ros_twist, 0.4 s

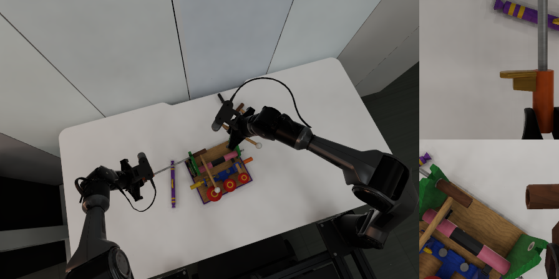R 418 -35 213, 35 20 -91, 66 -75 9, 8. L 381 308 100, 7 -26 -96, -99 -11 -5, 15. Camera 197 119 916, 29 -10 -95, -33 -94 0

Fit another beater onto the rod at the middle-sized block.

right_twist: {linear: {x: -0.065, y: 0.075, z: -0.042}, angular: {x: 0.18, y: 0.13, z: -0.66}}
right_gripper: {position: 0.000}
left_twist: {linear: {x: 0.000, y: 0.000, z: 0.000}, angular: {x: 0.00, y: 0.00, z: 0.00}}
left_gripper: {position: 0.000}
